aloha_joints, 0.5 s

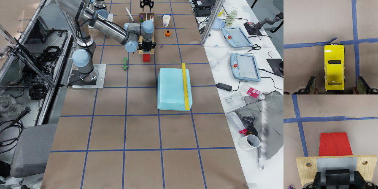R joints 87 -82 119 -127 -71 -272, 476 -175 107, -1 32 -95, -100 1 1, 57. L joints -69 -100 -119 -49 90 -64, 494 426 80, 0 0 -100, 100 -7 0, 70. Camera 434 -1117 997, 0 49 -87, 100 -1 -1
[-1.197, -1.754, -2.078, -0.863, 1.572, -1.121, 0.80, 1.522, -1.440, 2.081, -2.212, -1.247, -4.753, 0.65]

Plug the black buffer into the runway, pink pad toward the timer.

[-1.197, -1.754, -2.078, -0.863, 1.572, -1.121, 0.80, 1.241, -1.427, 2.141, -1.982, -0.799, -5.161, 0.64]
